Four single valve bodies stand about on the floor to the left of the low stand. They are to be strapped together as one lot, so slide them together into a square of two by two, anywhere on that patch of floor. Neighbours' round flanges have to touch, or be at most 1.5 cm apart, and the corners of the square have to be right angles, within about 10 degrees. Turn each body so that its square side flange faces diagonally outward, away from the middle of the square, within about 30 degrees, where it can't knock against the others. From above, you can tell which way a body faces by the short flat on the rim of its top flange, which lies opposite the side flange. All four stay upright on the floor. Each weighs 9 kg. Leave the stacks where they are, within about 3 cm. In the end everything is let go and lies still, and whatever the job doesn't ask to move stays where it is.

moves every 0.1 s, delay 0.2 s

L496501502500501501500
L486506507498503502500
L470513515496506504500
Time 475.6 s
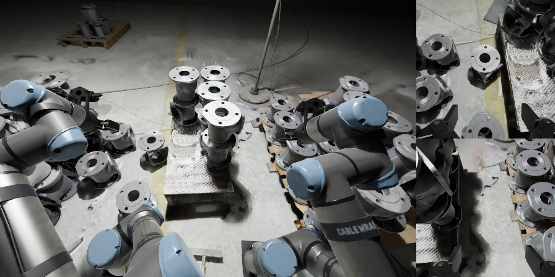C550 R589625353500587549600502497087 L407628364503588548600498497087

L451523524493511507500
L432534532491515510500
L414548539488520512500
L399563543486524513500
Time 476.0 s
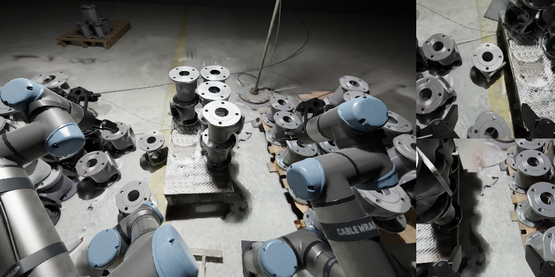C550 R589625353500587549600502497087 L401631367503589545600501493087

L418553534488520510500
L411565534487523510500
L405578532486525510500
L424565525489521508500
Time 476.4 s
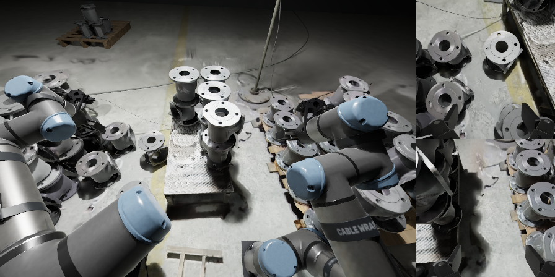C550 R589625353500587549600502497087 L381643377501593536596509475087

L416580524487524508500
L412594522485527507500
L430577516488522505500
L426591513487524505500
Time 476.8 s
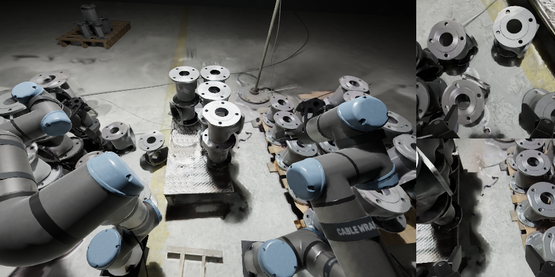C550 R589625353500587549600502497087 L361661384500597526589512456087

L426600509486526504500
L425611506486528503500
L442589503489522502500
L448588500489521501500
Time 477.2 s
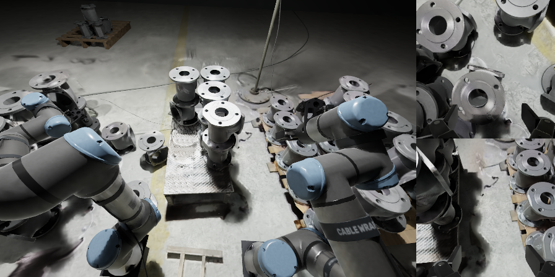C550 R589625353500587549600502497087 L342683388499599515577510437087

L456581497490519500500
L462574496491517500500
L470560495493514500500
L480541496495510500500
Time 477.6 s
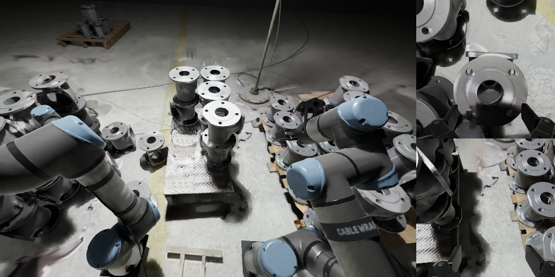C550 R589625353500587549600502497087 L329705388500600505564504423087

L488524498497506500500
L493512499499503500500
L496506500
L497502500
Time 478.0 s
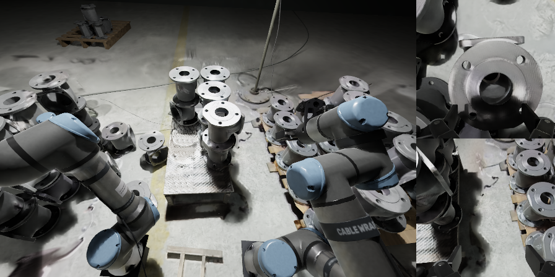C550 R589625353500587549600502497087 L324716388500600500556500417087

L498501500
hold
hold
hold
